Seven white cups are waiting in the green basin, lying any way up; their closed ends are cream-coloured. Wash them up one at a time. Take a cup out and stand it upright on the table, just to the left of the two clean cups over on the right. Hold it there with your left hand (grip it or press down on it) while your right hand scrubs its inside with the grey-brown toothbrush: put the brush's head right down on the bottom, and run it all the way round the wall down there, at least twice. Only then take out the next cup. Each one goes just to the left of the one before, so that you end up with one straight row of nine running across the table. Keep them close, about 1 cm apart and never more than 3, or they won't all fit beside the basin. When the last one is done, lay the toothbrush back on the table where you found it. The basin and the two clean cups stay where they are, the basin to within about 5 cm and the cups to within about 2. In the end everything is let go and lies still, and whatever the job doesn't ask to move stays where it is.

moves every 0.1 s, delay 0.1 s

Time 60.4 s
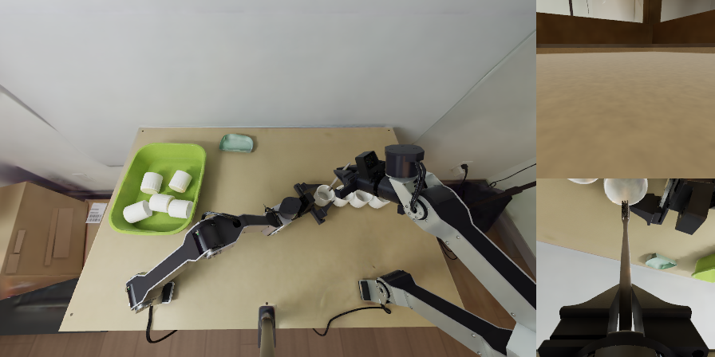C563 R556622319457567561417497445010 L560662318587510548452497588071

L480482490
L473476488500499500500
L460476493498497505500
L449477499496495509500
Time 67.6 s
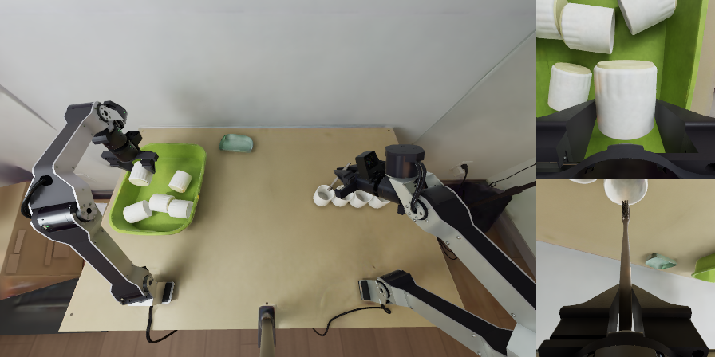C563 R556622318457567561417497445010 L397644331500600491400501506061

L523484497507505501490
L538486495512509501490
L550489495516512500490
L564492491520516498490
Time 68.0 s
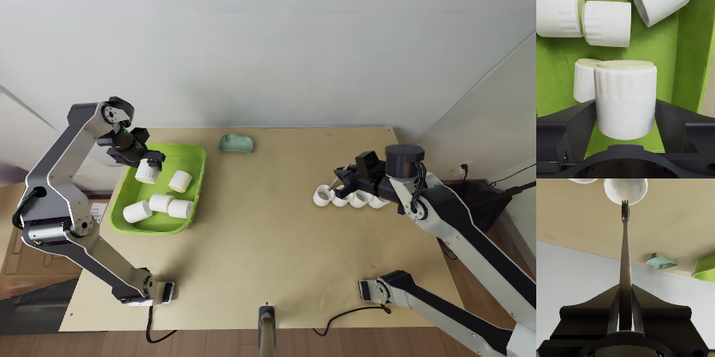C563 R556622318457567561417497445010 L408640331498600502401498515061

L570493489522518497490
L573494487522519496490
L573494488522520494490
L572496488521519491490
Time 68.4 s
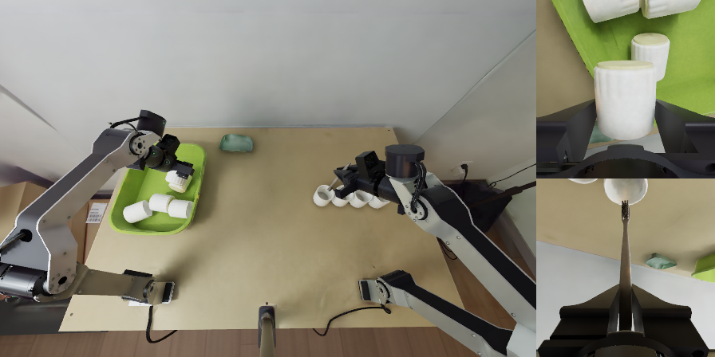C563 R556622318457567561417497445010 L435638328507595530408495538061

L572497488520519490490
L572498489519518489490
L572499489518517488490
L571501489517516486490
